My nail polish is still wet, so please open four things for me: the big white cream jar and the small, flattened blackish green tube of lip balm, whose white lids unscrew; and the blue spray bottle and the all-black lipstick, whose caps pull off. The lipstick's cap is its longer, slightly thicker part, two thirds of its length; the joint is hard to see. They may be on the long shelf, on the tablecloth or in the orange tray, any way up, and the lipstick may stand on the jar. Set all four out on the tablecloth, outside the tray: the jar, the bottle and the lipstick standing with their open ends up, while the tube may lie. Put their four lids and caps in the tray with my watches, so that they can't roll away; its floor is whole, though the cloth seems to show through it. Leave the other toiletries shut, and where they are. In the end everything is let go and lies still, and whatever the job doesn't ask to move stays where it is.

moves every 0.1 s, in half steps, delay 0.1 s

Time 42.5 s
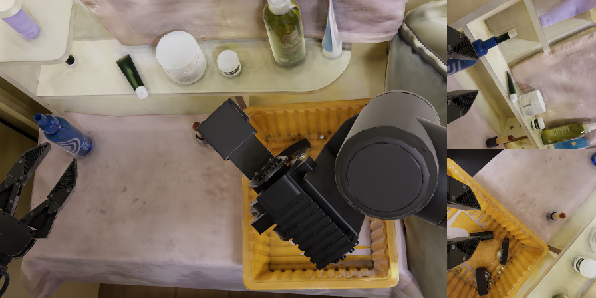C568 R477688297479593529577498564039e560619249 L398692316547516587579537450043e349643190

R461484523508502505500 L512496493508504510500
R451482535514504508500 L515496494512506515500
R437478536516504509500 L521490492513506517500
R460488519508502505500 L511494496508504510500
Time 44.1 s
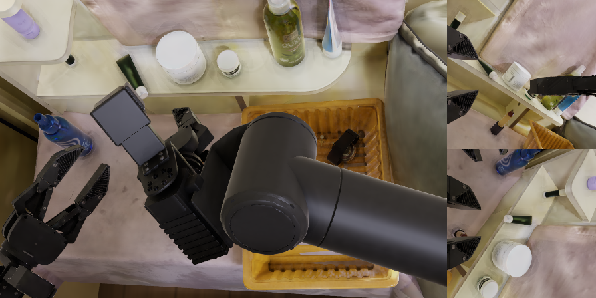C568 R441680321466570563585493552039e540638256 L412689313555511583550575457043e350644191

R474504512506502504500 L510496503507502506500
R479504508506502504500 L510496503506502504500
R488504502e490514491 L505498502
R489506500 L503498501
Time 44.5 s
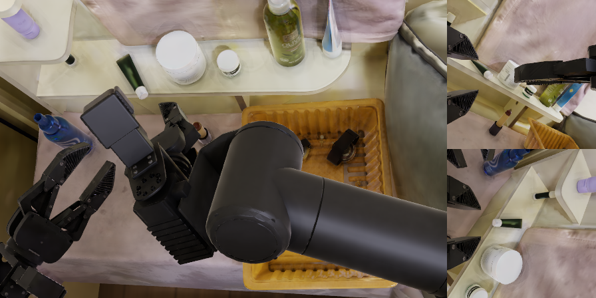C568 R437681323465565567586494550039e537640255 L414688314556510582546579460043e350645192

R489502506503500501500 L503498501501500502500
R488500509505502502500 L504498500503500503500
R487504505 L506498500503500503500
R484504504503500503500 L505498502503500503500
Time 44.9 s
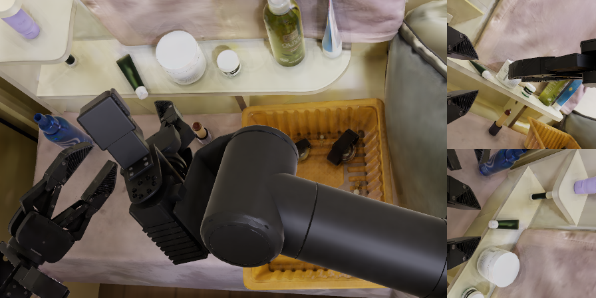C568 R435681325465563569587494550039e535642254 L415688314556510582545580460043e350645192

R491502505 L503498501
R495504498
hold
hold
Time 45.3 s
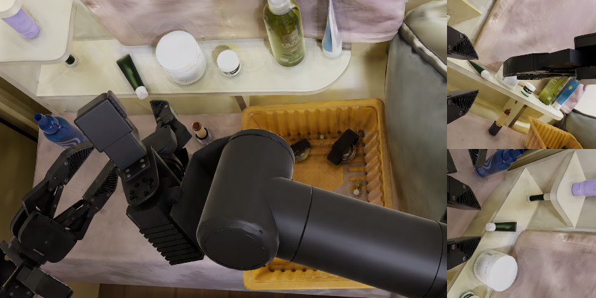C568 R434681325464562570587494549039e534643254 L416688314556509582544581461043e351645192

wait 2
R495512510
R491520521
R482532537
R476538549501502502500
R481534541
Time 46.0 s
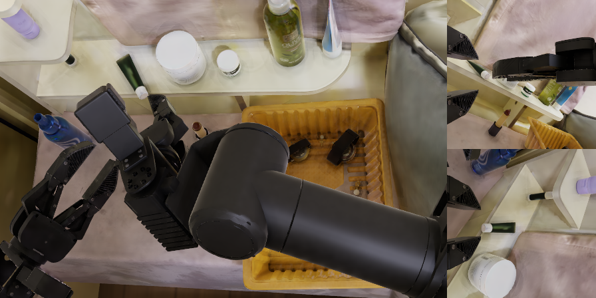C568 R431686330464562570587494549039e531644256 L416688314556509583544581461043e351645192

R487526528
R491516521
R493510515
R494508513
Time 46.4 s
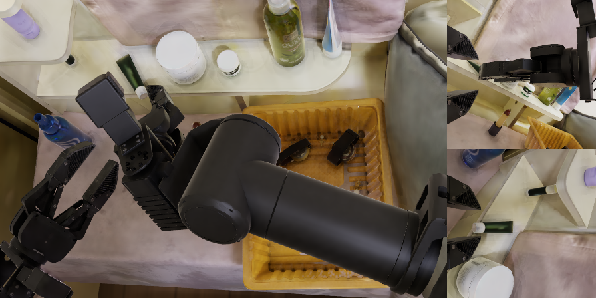C568 R428691336465562570587495549039e527644257 L416688314556509583544581461043e351645192

R493508511
R496504508502500499467
R497500503502500499467
R498498501500500500475
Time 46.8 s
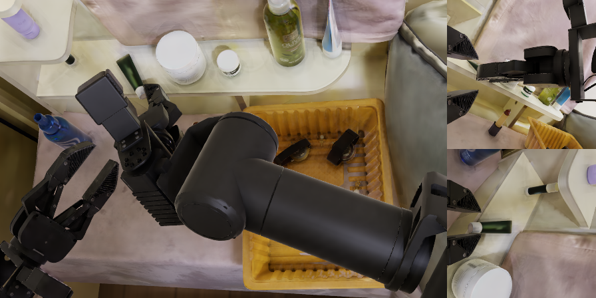C568 R428693338465561571587494549023e525645258 L416688314556509583544581461043e351645192

R501498502500500500491
R501498502500500500491
R501498502500500500491
R505482496 L511498502505504507500
R508468493498498501490 L520496503509506512500
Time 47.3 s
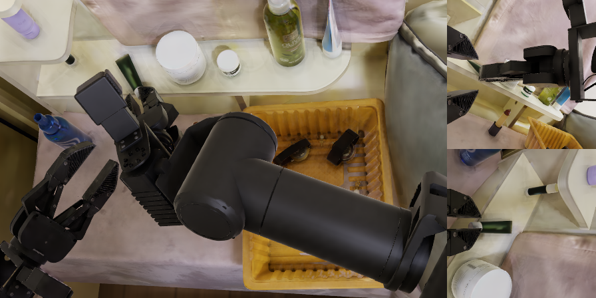C568 R428692337465562570587494549016e526644258 L416688314556509582543582462043e351645192

R525468476492490501490 L530490506513506517500
R545478460485484499490 L536490506516506520500
R552482457484484497490 L538488505517508517500
R543480465487484499490e547478489 L532490505514508514500
